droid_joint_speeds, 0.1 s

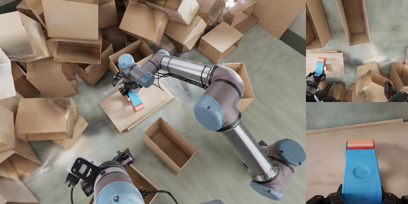R joints 102 -35 58 -113 -90 21, 761 18 89, -1 0 -100, 14 99 0, 59. L joints 71 -127 112 -104 -81 -15, 376 334 526, 50 -1 -86, 2 100 0, 88. Camera 207 290 1127, 36 -29 -89, -62 -78 0

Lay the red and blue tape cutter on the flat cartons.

[0.00, 0.00, 0.00, 0.00, 0.00, 0.00, 0.70, 0.00, 0.00, 0.00, 0.00, 0.00, 0.00, 0.00]
